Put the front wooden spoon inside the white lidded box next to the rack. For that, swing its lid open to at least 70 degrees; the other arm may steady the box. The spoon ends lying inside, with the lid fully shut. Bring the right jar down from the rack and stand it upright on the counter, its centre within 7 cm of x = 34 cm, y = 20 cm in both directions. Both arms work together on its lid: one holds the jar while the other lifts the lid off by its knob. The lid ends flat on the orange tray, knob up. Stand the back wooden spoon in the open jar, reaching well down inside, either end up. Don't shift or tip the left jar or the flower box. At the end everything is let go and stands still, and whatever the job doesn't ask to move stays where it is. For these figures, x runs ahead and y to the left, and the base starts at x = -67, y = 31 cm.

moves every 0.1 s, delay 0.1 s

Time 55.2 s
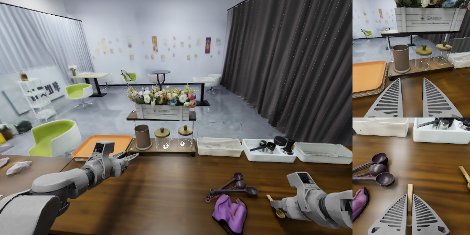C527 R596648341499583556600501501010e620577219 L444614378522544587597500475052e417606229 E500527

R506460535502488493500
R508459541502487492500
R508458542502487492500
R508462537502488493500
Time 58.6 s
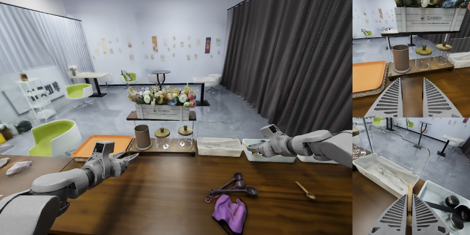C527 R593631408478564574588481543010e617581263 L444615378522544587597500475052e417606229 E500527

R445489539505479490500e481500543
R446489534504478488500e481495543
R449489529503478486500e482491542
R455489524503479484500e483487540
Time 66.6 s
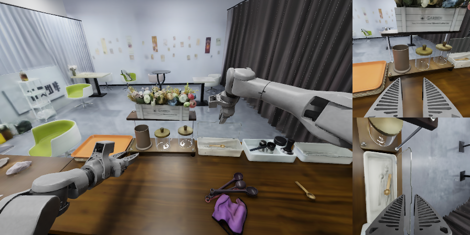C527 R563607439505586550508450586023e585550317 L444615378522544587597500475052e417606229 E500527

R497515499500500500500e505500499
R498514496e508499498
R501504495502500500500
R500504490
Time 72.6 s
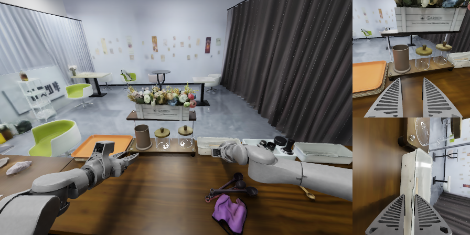C527 R559640412501562579500421562025e611577282 L444614378522544587597500475052e417606229 E500527

R500505498
R501504498
R500504498
R500504498
R500504498
R498491488500501503540
R495477478500502506540
R491472478502503511540
R489475482503504516540
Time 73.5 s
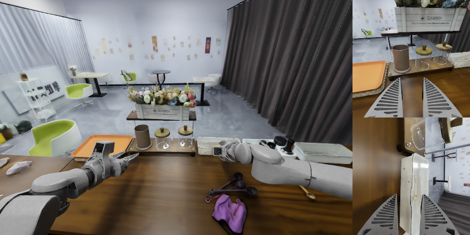C527 R557631406497560580509421560071e614577278 L444615378522544587597500475052e417606229 E500527

R488483481503505518540
R487486480503505518523
R487490481502504516508
R488492482501503514500
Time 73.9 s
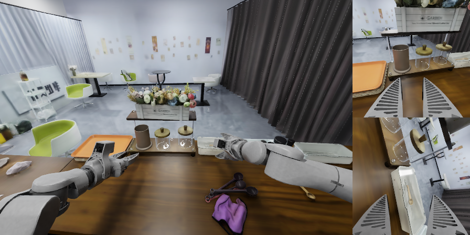C527 R553622402489554583531422555109e616579271 L444615378522544587597500475052e417606229 E500527

R492498488500501508500
R496505493
R499502499
hold
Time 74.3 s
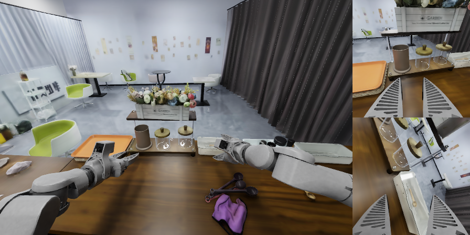C527 R550621398485553583539425554109e616582267 L444615378522544587597500475052e417606229 E500527

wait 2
R496500502501500501500e499502500
R485501507502499505500e494507501
R469504512503498510500e488514501
R456505516504498516500e481521501
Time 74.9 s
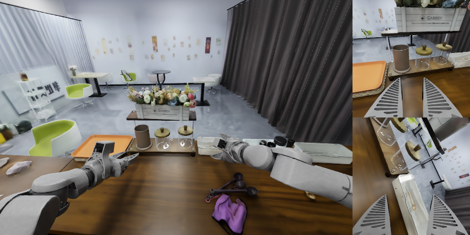C527 R545620401481549585543426552109e613585267 L444615378522544587597500475052e417606229 E500527

R447504519505498520500e475526501
R443502520506500524500e470529500
R443499520506502527500e465530499
R449496519506505530500e461529498
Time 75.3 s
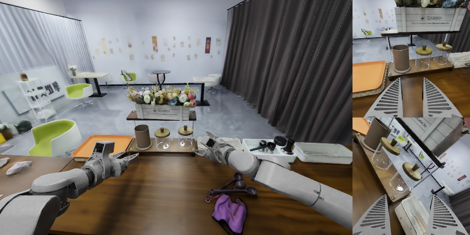C527 R524620410468532589565439546109e603595267 L444615378522544587597500475052e417606229 E500527

R458496517506508531500e459528496
R469498514505510531500e457525494
R479501511503512530500e457522493
R488505507501513527500e459518493
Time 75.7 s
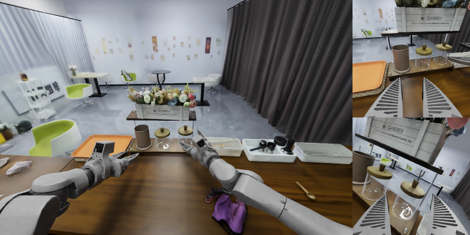C527 R512617416472511595590470531109e587604265 L444615378522544587597500475052e417606229 E500527

R495509503500513524500e463514493
R499512500500511520500e469510493
R500512498499509514500e477507494
R500509497499506508500e486504497
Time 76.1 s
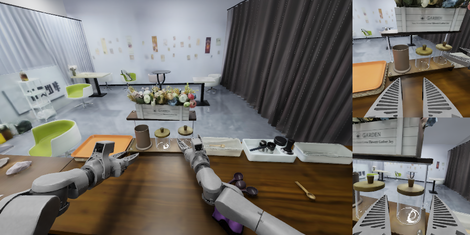C527 R512620417485505599599497515109e576609263 L444615378522544587597500475052e417606229 E500527

R498505498499502504500e494502498
R499503499
R499502499
hold
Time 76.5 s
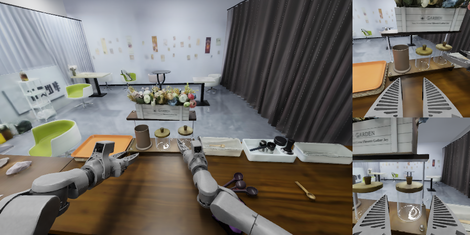C527 R512621417487505599599500513109e573609263 L444615378522544587597500475052e417606229 E500527

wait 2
R498501506
R497502512
R499499511
R498498511
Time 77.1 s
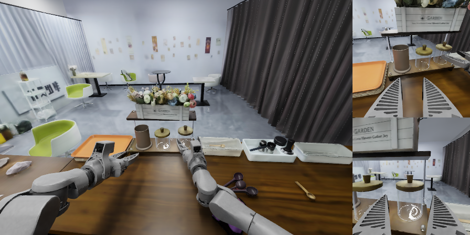C527 R511623419487506599599500513109e571609264 L444615378522544587597500475052e417606229 E500527

R498499513
R499498511
R498498510
R498499512
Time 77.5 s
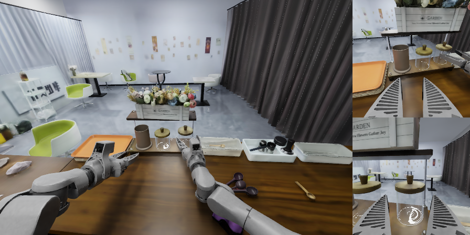C527 R511623423487506599599500513109e569608267 L444615378522544587597500475052e417606229 E500527

R498498511
R498498510
R498499510
R498499510
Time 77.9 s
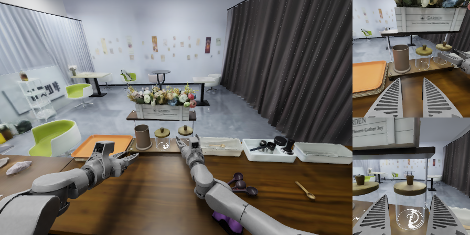C527 R510624427487506599599500513109e567608270 L444615378522544587597500475052e417606229 E500527

R498498509
R499498508
R499498507
R499498506
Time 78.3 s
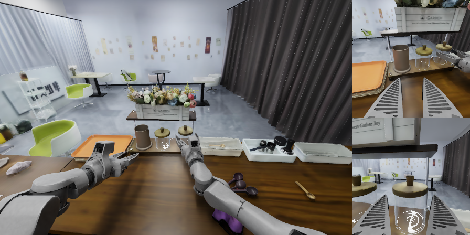C527 R510624430487506599599500513109e565607272 L444615378522544587597500475052e417606229 E500527

R498498506
R499499506
R499499506
R499498504
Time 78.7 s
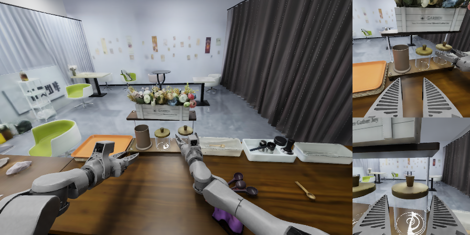C527 R509624431487506599599500513109e564606273 L444615378522544587597500475052e417606229 E500527

R499498504
R499499504
R499499504
R499498504
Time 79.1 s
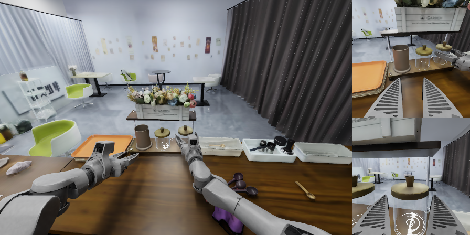C527 R509624432487506599599500513109e563606274 L444615378522544587597500475052e417606229 E500527

R499498504
R499498504
R499498503501500499500
R499498503
